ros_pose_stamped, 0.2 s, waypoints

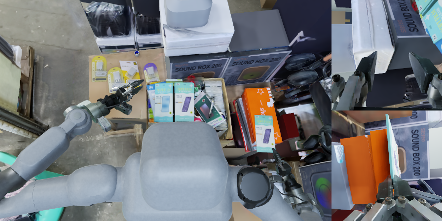R 162 -483 186, 95 27 -14, 13 4 99, 5. L 404 134 411, 62 -75 -24, -16 18 -97, 44. Camera -18 29 1316, 32 0 -95, 0 -100 0
right_pose: {position: {x: 0.1621, y: -0.4827, z: 0.1863}, orientation: {x: 0.454, y: 0.603, z: 0.524, w: 0.395}}
right_gripper: {position: 0.0049}
left_pose: {position: {x: 0.4041, y: 0.1337, z: 0.4111}, orientation: {x: -0.271, y: 0.740, z: -0.580, w: 0.208}}
left_gripper: {position: 0.0445}

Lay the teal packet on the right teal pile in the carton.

right_pose: {position: {x: 0.1584, y: -0.4840, z: 0.2159}, orientation: {x: 0.454, y: 0.604, z: 0.523, w: 0.395}}
right_gripper: {position: 0.0000}
left_pose: {position: {x: 0.4038, y: 0.1334, z: 0.4110}, orientation: {x: -0.270, y: 0.740, z: -0.580, w: 0.208}}
